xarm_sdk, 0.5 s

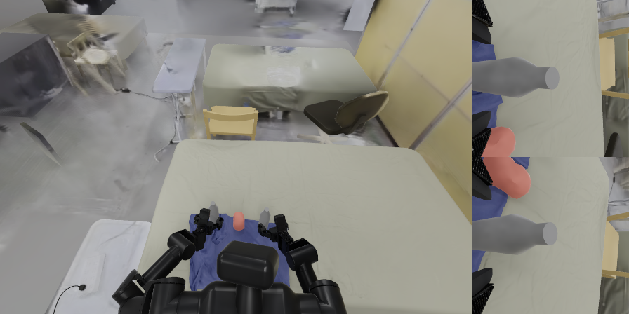R 508 -142 150, 80 26 -54, 30 -95 -1, 82. L 533 175 146, 82 -14 -55, -17 -99 0, 82. Camera -118 47 1339, 68 0 -73, 2 -100 2
right.set_servo_cartesian([507.5, -141.9, 150.4, -179.3, -57.0, 17.1])
right.set_gripper_position(850)
left.set_servo_cartesian([533.4, 174.8, 146.0, 179.9, -56.6, -9.8])
left.set_gripper_position(848)

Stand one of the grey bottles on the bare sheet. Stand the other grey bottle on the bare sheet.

right.set_servo_cartesian([546.8, -130.5, 123.2, -179.8, -56.9, 17.6])
left.set_servo_cartesian([575.0, 167.7, 120.7, 179.9, -56.8, -9.8])
left.set_gripper_position(841)
